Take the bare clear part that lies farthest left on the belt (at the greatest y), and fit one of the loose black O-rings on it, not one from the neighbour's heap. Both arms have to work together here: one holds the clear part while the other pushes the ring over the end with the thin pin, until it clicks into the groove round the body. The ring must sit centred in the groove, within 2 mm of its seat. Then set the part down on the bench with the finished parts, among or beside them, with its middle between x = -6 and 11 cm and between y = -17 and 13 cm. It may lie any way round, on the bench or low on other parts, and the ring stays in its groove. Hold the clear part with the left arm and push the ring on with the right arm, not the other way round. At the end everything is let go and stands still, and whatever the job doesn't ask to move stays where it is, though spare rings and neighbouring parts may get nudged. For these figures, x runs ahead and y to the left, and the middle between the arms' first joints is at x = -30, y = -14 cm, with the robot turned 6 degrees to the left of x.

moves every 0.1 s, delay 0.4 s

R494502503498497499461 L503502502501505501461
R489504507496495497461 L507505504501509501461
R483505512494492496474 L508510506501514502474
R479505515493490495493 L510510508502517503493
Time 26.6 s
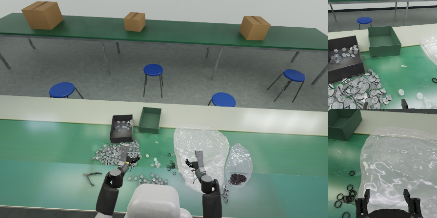C547 R562771382488558581599502513070e575765256 L458768386517556581598499480070e429763261

R478504517492489494500 L508512509502518504500
R479505516492489493500e566464553 L510512509501518504500e463478519
R482508516490488491500e558458558 L508512510501518504500e468478521
R484508518491488490500e541457559 L508510510502518504500
R487503521493489490500 L508511510502517504500
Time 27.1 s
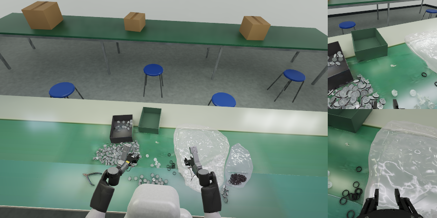C547 R554774386481565573597500525033e583762268 L463771389535554577591501458033e417758264

R482502519493490493500 L509511510502518503500
R482502519493490493500 L509511510502518503500
R481503519493489493500 L507511511503517504500
R481503519493489493500 L509510511503517503500
R480503518493490494500 L509510511502517503500
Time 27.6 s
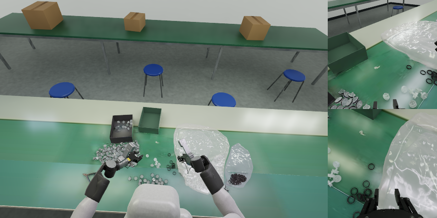C547 R543778392476578558590496543033e602747290 L470776392554554565574506433033e404749274

R480502518493490494500 L510509511502518503500
R480503518493490494500 L511509512502518502500
R481507518494490494500 L511511512502517502500
R483512517494490494500e468460532 L511512511502517502500
R490517511494492494500e473469524 L508512509502515502500
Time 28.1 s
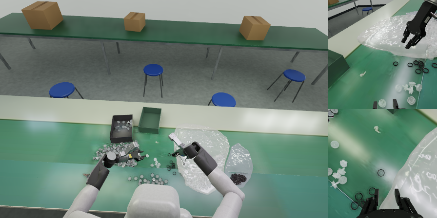C547 R531783400474589538579496562033e599728314 L476782396572555543544513411033e404744289

R500516509497495495500 L504511508501511502500
R500517505498496497500 L503510506501508501500
R500515502498497497500 L503508505501506501500
R499510502498497498500 L503507503500504501500e504491513
R499508501 L502505502500504500500e502490512
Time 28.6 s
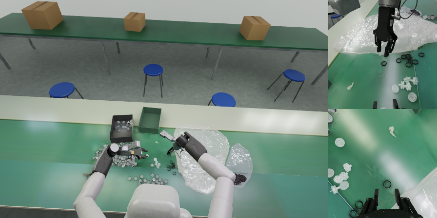C547 R523789406477595522567499574033e587713328 L481788399580556521514517402033e412741305

R500507501 L499507501501504502500
R500508500499499499500e493493504 L499507502501503501500
R500509500e491492504 L502506501500503500500
R502506503500498498500 L501506501500503501500
R501506501 L501504501501503501500
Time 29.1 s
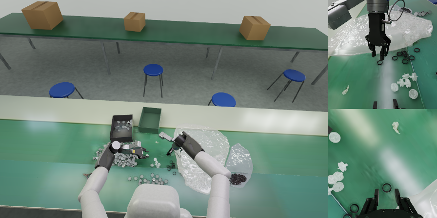C547 R523795407479596518563500577033e581712331 L482792400581557514504518402033e416738312

R500503501 L501502501e501493506
Le498494504
L497502501
L497500501
hold
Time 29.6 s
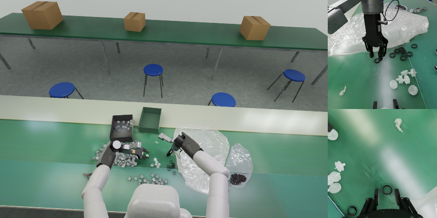C547 R523799407479596516562500579033e579710332 L483795401582557510499519402033e419737316

hold
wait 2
R501503500 L500503501500500500481
R501506500 L501506502500500500481
R501506499 L502506502501501500488
R501506499 L503506502
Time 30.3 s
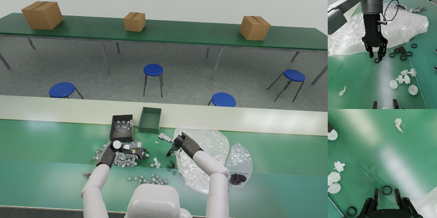C547 R523799407479596516562500579033e578710332 L482795401581557510498520402033e419736316

R501507501 L502507502
R502507501 L502506501
R501505500 L502506501e502495505
R500503499 L503507502e504494506
R499503499 L500507501
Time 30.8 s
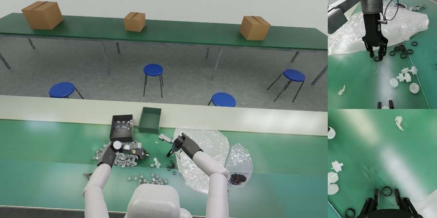C547 R523802407479596516562500579033e578711332 L483798401581557510498520402015e421736318

R500503500e496496502 L501503501
R500504499e496496502
R500500500500500500500 L500500500
hold
hold
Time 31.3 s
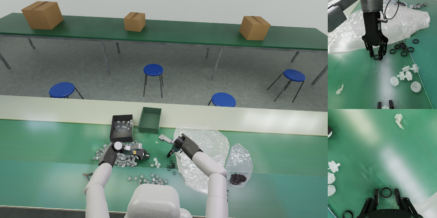C547 R523803407479596517562500579032e577712332 L483801402581557510498520402015e422734320

hold
R501501499500500500469 L500500500500500500485
R501501499500500500469 L500500500500500500485
R501501500500500500478 L500500500500500500494
R501500500500500500478
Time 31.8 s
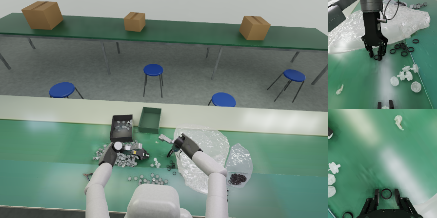C547 R523803407479596517562500579032e577711332 L483801402581557510498520402015e423734320

R501490500504498499478 L501492500496498498500
R500480501508496499490 L502483499492495497500
R498471498512494499490 L504477499490492495497
R498468495514493499490 L505477495487491494497
R495473487515492499490 L505482492486491494497
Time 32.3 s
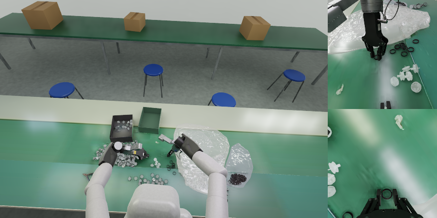C547 R523803407479596518561499579024e578710332 L483800402582557510498519402004e422734319

R494479483516492498490 L506485491486491493497e485497491
R492486477515492498490 L506489491486491493497e486497491
R491489476514492499490 L504493489485492495497
R491490475514491499490 L506492489485491494497
R492490475515491498490 L505492490486490494497
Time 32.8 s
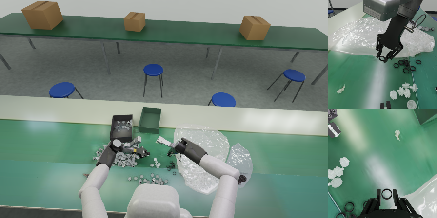C547 R522791405479590538551477583024e592708327 L486790400585551510515496401004e416735315

R492492474515492498490 L505493489486491494497
R491493474514492499490 L506492489486491493497
R492492474514492498490 L506492490486490493497
R493492474514492498490 L505493489486491494497
R492493474514492498490 L505493489485491494497
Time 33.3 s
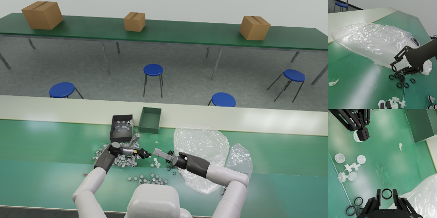C547 R518784394476577559538451579024e602710320 L489785395588545513530467410004e410735310

R492493475514492498490 L506492490485490493497
R491493474514492498490 L506492489486491493497
R492492474514492498490 L505492489486491494497
R492493474514492498490 L505492490486490494497
R493493475514492498490 L506492489486491493497
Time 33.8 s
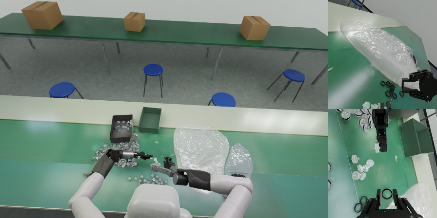C547 R513779382469559575525429566024e607713315 L492781391591539517539440430004e407739303

R493494475514492498490 L506492488485491493497
R493493475515493497490 L507491489485491493497
R493494477514493497490 L508491489486491493497
R491494478513492498490 L507492490487491493497
R496497488508495499490 L505494493492495496497e496501491
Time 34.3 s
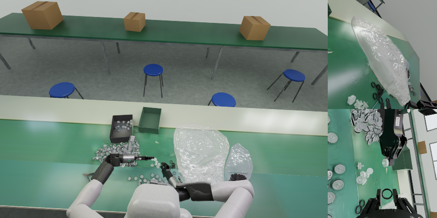C547 R509774372460540582514414549024e609715313 L494777386591535523542422453004e406743295

R496499494509495498490 L505495493491494496497e494498492
R494494497513494498490 L504494493488492495497
R495498497508496499490e498505499 L504496493493495496497
R496499503507497499490e499504499 L502497495494495497497
R497499507508496499490 L502496496492494497497
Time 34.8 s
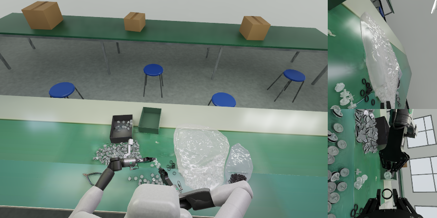C547 R505770362450520584506404526024e608718313 L497773381590531530537409482004e407748287

R497499508508496499490 L502496495493495497497
R497498507508497499490 L501496496494496497497
R496498507507497499490 L501497496494496498497
R496499507506497499490 L502497497495496498497
R497498507506498499490 L502497497496497498497
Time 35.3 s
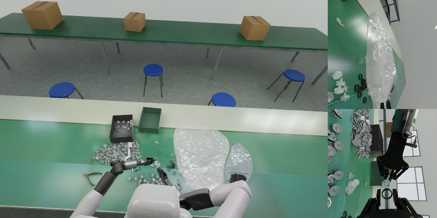C547 R503769362444508582502401511024e606719314 L499771378589530534532405501004e406749283

R499498504503499500490e501503497 L500499499498498499497
R499498501e503503496
R501499501
hold
R501498501
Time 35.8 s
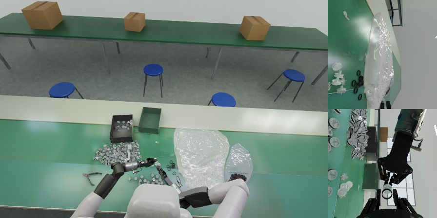C547 R501769365440501580500400501024e604719316 L500769377588531537529405511004e406749281

R501498501
hold
hold
hold
R498498503
R497498506
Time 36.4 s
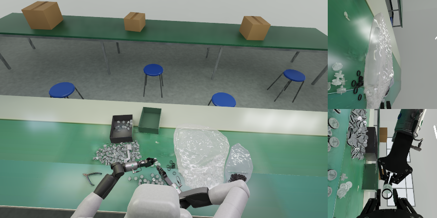C547 R501769365440500580500400500024e605720315 L500769377588530537528405511004e406749280

R497499506
R498499506
R497499507
R498498506
R498499506
R497500507
R497500506
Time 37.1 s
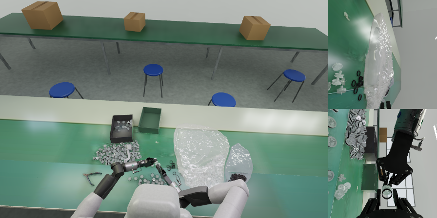C547 R500768367440500580500400500024e604720315 L500769377588530537528405511004e406749280

R497499506
R497499507
R497499506
R498499505
R498499505
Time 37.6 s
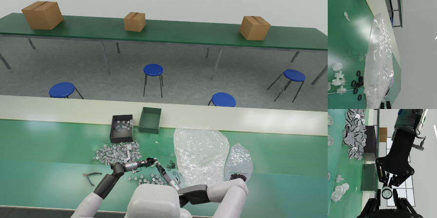C547 R500768370440500580500400500024e603720316 L500769377588530537528405511004e406749280

R497499506
R497500506
R497500506
R498499506 L502500498
R498499507 L503499497
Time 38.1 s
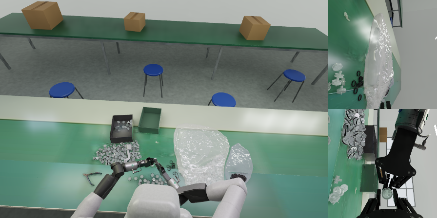C547 R499768372440500580500400500024e602719317 L500769377588530537528405511004e406749280

R500500500 L503499496
R500500500 L504499496
L504499496
L504499496
L504499496
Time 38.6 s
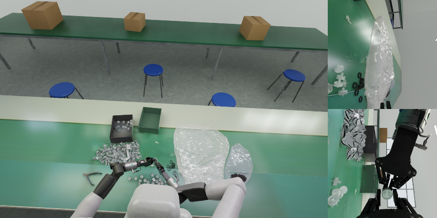C547 R497768373439500580500400501024e601719318 L499769378587531539529405512004e406749280

R500500501500500500515 L504499496
R500500501500500500515 L504499496
R500500501500500500512 L504499496
hold
hold
hold
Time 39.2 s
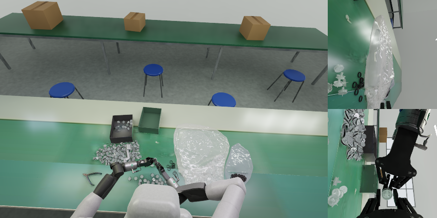C547 R498768373440500580500400500025e601720318 L499769378587531538529405511004e406749280

hold
R502500495 L497502505502502503497
R504500489 L494503510504504507497
R507499481 L491506508507505511497
R510500477 L490508503509505513497
R511498477 L490510497509506514497
R511496477 L491509494509507514497
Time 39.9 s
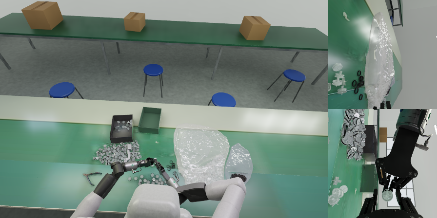C547 R498768372440500580500400500037e602720317 L499770377588532536531405509004e406749281

R509496482 L491509493509507514497
R507497486 L491510493509506514497
R504499493e508503491 L491510493509506514497
R502500497e506504492 L491510492509507514497
R502501499 L491510492509507513497
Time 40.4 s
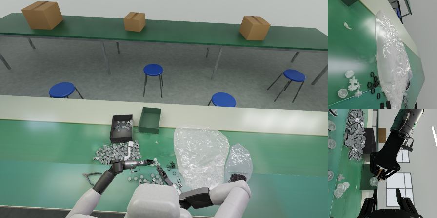C547 R502766362440500580501400500037e606719314 L495775376582547533553416490004e403746284

L492510493509507513497
L491512492509507514497
L492511492509507514497
L492513493509507514497
L493515493509507514497
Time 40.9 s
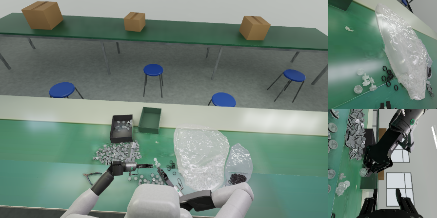C547 R503765360440500580500400500037e609719311 L491781372572561533569434470004e400742283

L495517495507505512497
L497516498505504509497
L497514500505503507497
L498511501504503505497
Re503502495 L499506501502502503497
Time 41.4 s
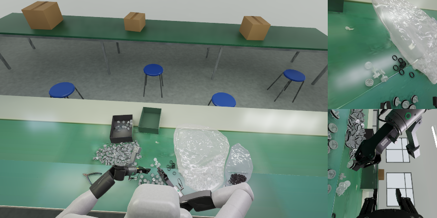C547 R503765360440500580500400500037e609720311 L488788369561571535577457453004e397740283

Re503503495 L498505503502500503497
L498506503502500503497
L499507501501501502496
L498507502502501502496
L498507503502501503496
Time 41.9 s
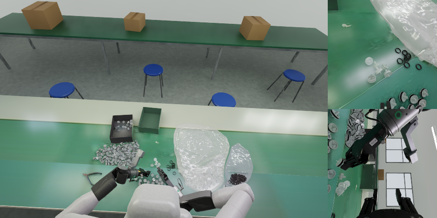C547 R503765360440500580500400500037e609720310 L487795367554575537579470446004e397740283

L498505502
L499502503
L498500503
L498500503
L498500503
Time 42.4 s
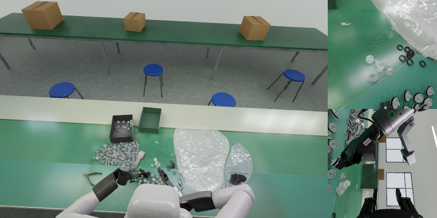C547 R503765360440500580500400500037e610720310 L487799367552577538579475443004e398740284

L498500503
L498499503
L498499503
L498500502
L498500501
L498500501
L498500501
L498500501
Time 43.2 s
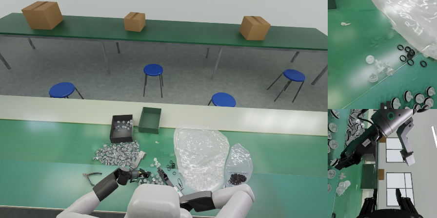C547 R503765360440500580500400500037e610720310 L487799368552577538579475443004e398740284

L498500501
hold
L499500501501500500522
L500500501501500500522
L500501499500500500517
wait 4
L499491501
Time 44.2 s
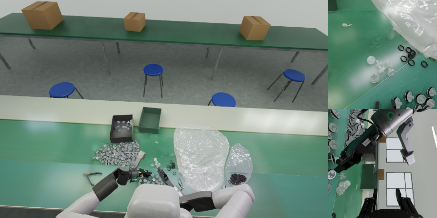C547 R503765360440500580500400500037e610720310 L486799368552576539579476443024e398740284

L498481502
L494469501
L490464497
L489470496
L491479496
L495490497
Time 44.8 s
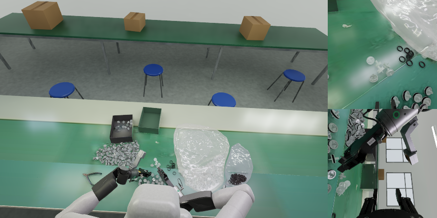C547 R503765360440500580500400500037e610720310 L486796368552577538579475443024e397739284

L498496500
hold
hold
hold
hold
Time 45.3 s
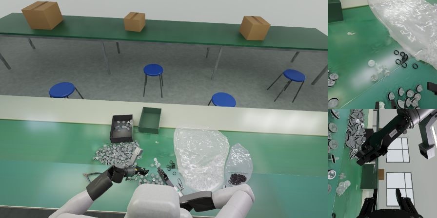C547 R503765360440500580500400500037e610720310 L482784366552576539579476443024e393734282

hold
hold
hold
hold
hold
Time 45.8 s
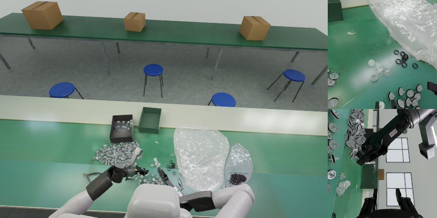C547 R503765360440500580500400500037e610720310 L482784366552576539579476443024e393734282

hold
hold
hold
hold
hold
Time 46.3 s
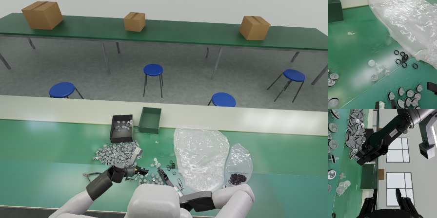C547 R503765360440500580500400500037e610720310 L482784366552576539579476443024e393734282

done
